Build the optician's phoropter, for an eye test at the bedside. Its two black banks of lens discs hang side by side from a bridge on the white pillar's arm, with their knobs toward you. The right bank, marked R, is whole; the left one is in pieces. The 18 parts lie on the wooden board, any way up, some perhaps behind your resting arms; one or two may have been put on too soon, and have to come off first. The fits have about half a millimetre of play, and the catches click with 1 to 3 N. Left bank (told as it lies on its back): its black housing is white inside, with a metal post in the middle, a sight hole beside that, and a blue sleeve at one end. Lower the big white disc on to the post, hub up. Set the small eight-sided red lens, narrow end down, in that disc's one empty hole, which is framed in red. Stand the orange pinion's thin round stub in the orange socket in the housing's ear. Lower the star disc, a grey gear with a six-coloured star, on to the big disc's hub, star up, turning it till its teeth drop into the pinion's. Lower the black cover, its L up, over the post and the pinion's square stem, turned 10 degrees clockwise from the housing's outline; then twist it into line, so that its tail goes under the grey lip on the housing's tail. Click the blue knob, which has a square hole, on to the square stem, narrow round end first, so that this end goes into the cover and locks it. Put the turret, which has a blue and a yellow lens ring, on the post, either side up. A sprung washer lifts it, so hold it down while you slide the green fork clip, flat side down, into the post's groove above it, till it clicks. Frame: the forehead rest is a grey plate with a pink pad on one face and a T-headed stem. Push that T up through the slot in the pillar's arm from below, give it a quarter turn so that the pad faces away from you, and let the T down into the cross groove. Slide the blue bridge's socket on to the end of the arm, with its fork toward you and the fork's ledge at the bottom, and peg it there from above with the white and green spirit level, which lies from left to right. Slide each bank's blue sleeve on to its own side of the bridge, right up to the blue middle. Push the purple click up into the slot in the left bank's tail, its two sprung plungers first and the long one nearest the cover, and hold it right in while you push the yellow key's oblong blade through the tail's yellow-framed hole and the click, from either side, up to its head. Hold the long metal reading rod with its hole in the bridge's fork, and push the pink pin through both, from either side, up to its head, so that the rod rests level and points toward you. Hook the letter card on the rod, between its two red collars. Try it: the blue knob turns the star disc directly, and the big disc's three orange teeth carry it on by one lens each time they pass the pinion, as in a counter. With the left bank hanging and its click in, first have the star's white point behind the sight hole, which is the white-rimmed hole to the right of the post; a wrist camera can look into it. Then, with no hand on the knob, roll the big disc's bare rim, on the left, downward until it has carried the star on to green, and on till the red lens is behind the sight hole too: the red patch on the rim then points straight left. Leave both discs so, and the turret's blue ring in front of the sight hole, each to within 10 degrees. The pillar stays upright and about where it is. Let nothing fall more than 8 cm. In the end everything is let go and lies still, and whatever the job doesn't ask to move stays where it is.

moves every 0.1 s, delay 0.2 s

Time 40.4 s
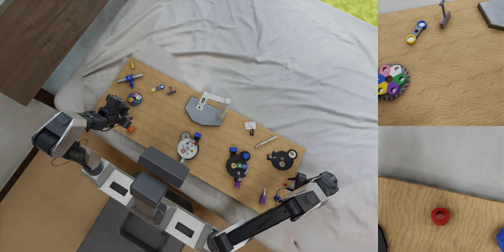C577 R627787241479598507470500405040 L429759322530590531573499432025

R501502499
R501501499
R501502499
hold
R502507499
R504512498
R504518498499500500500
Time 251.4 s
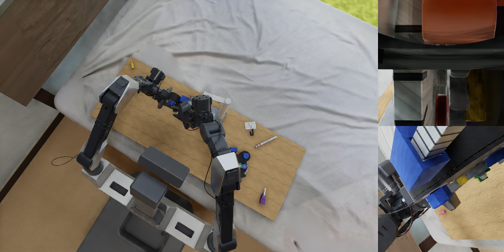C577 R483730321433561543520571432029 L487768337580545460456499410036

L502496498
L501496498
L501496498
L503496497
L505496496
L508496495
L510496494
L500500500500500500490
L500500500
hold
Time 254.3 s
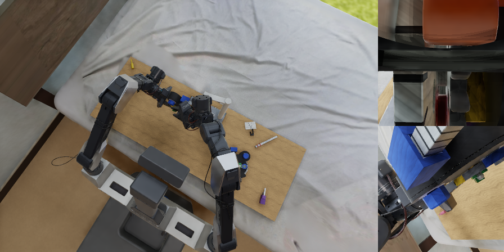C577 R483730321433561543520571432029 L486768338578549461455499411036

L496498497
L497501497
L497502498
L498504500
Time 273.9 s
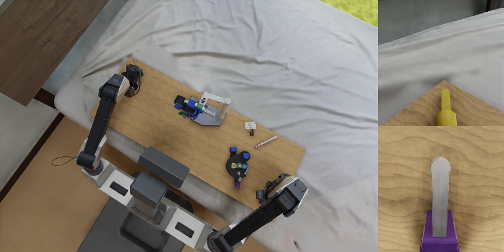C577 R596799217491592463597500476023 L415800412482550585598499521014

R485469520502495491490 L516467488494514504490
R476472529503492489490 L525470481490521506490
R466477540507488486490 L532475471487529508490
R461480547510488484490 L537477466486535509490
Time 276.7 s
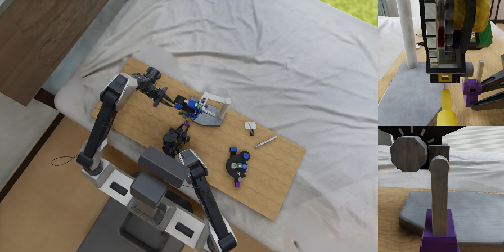C577 R497792322544540580588496453023 L480774341577550460454499411014

R496499500
R497495502
R497495502
R497495502
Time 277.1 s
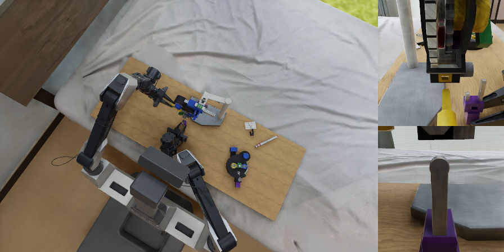C577 R494796323544539581589498454023 L480774341577550460454499411014

R497496501
R498497501
R499498501
hold
hold
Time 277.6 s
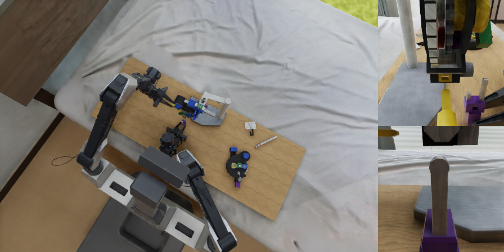C577 R493795323543538582589499454023 L480774341577550460454499411014

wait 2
R507502505
R513504510498501499490
R516504514498502499490
R518504516
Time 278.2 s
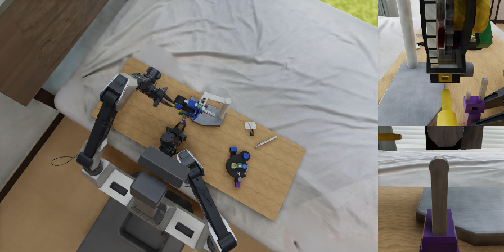C577 R493795324542538582589499454023 L480774341577550460454499411014

R514504515
R511504513
R509504509
R508503507
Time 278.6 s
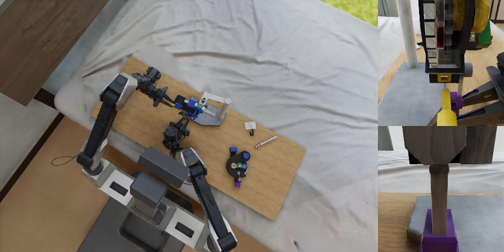C577 R498794331544539581588498453023 L480774341577550460454499411014

R506498504
R504492502
R503489500
R503485500
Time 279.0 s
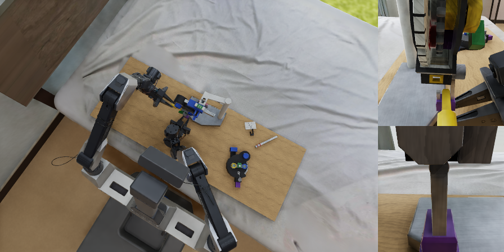C577 R498794333543539582589498454023 L480774341577550460454499411014

R502485500
R502487500
R502492500
R502494501
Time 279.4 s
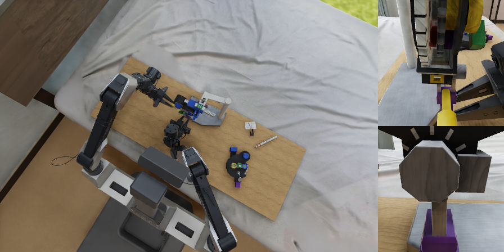C577 R498791332543540581589497454023 L480774341577550460454499411014

R503494502
R503494502
R503494502
R503494502
R502494502
R501495502
R501495502
R501498502
R502501501
R501504500500500501490
R501505500
R501505500
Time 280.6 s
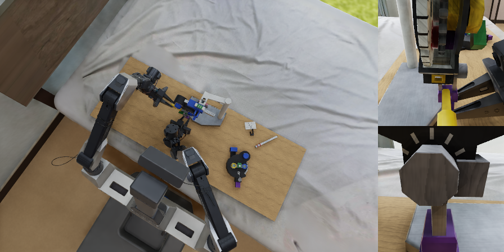C577 R498791332543540581589496454023 L480774341577550460454499411014

R501504500
R501504500
R501504500
R501505500
R501504499
R501504499
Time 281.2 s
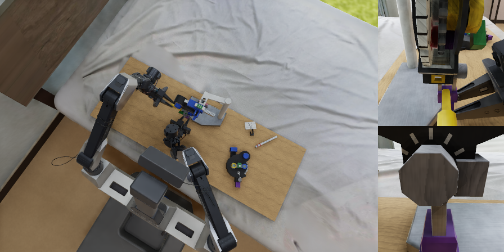C577 R498791332543540581589497454023 L480774341577550460454499411014

R501504499
R501504499
R501504499
R500504498
R499503498
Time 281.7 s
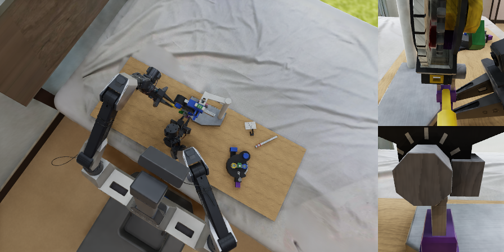C577 R499791332543540581589498454023 L480774341577550460454499411014

R499502499
R499502499
R499502499
hold
hold
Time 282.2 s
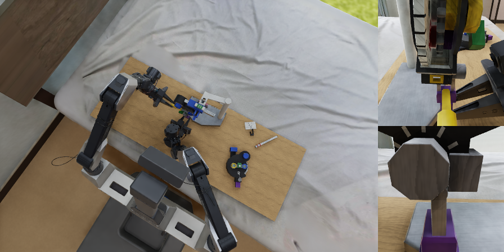C577 R499791332543540581589497454023 L480774341577550460454499411014

hold
R500499502501500499490
R502498504
R502496506503500499490
R502496507503500499490
R503494508504501500490
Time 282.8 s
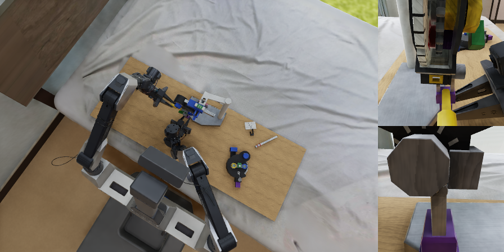C577 R499792332544539581589497454023 L480774341577550460454499411014

R503493510505500500490
R503491510505500500490
R503492509504500500490
R502492508503500500490
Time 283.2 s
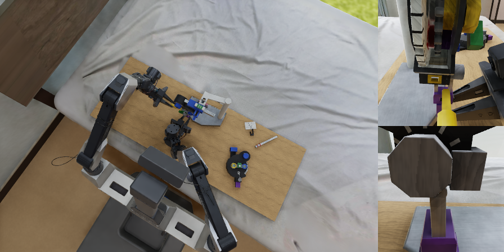C577 R499791333545537582588497453023 L480774341577550460454499411014

R503492507
R503492506
R503492505
R503492505
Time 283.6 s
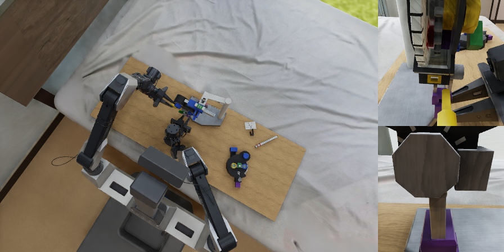C577 R499791334545535582588497453024 L480774341577550460454499411014

R503492505
R503492505
R503492505
R503489506
R504487507
R504485507502499501490
R504484507
R503482507
R502481506503500501490
R502482506503501501490
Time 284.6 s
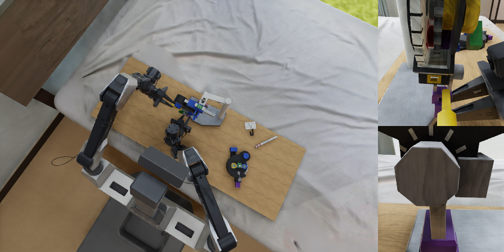C577 R499791334544536583589497455024 L480774341577550460454499411014

R502480506503501501490
R501478506504501502490
R500500500500500500490
R500500500
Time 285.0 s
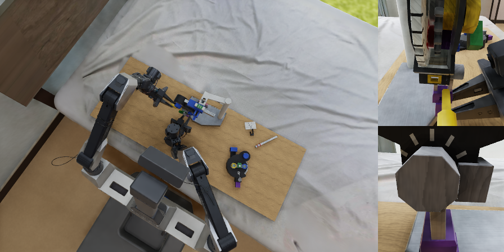C577 R499790334543537582589495456024 L480774341577550460454499411014

hold
R500497501
R500497501
R498496500500499500490
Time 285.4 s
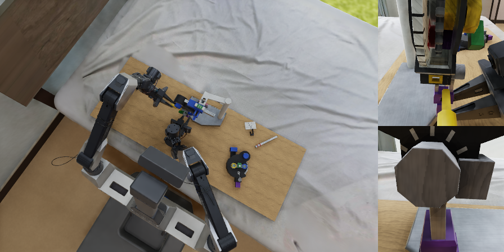C577 R499791334543537582590495456024 L480774341577550460454499411014

R495496498
R495495498
R496495500
R498496500
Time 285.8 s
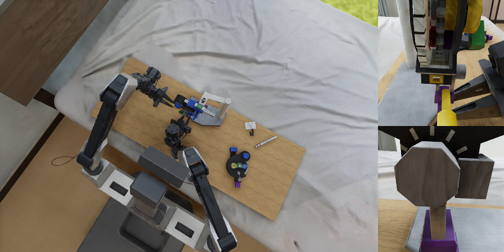C577 R499791333543538582590495456024 L480774341577550460454499411014

R498496500
R498496500
R498496501
R498497501
R498498501
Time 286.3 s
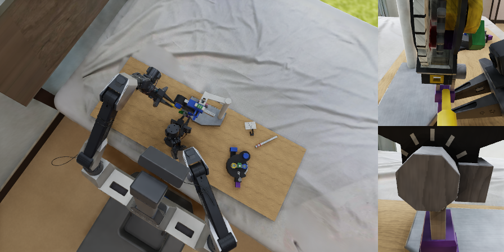C577 R499790333543538582590495456024 L480774341577550460454499411014

R499498501
R499498500
R499498500
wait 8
R501501503500501501490
R502502504501502502490
R503502506502503502490
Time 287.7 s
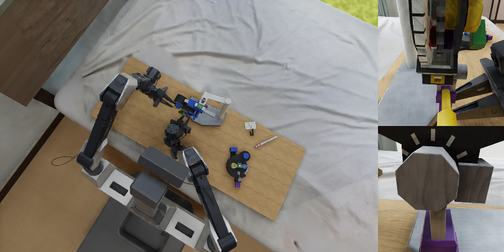C577 R499790333543538582590494456024 L480774341577550460454499411014

R504502507502503502490
R503502505
R501501503
R501501502
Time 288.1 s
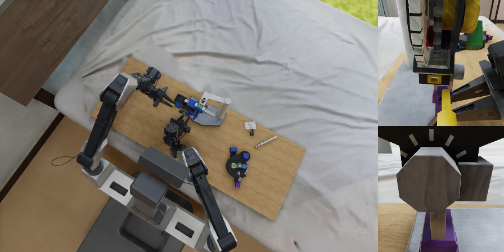C577 R499790334545537581588498452024 L480774341577550460454499411014

R501501502
R501501502
R501501502
R501501502
R501501502
R501498503
R501495503
R501494503
R500492503
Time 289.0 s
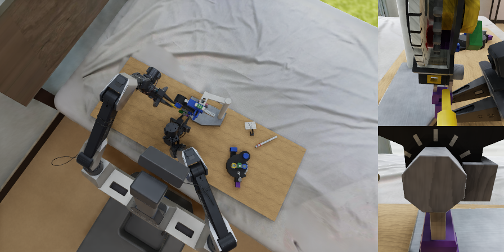C577 R498790334545537581588498452024 L480774341577550460454499411014

R499489503
R499487503
R500500500500500500490
R500500500
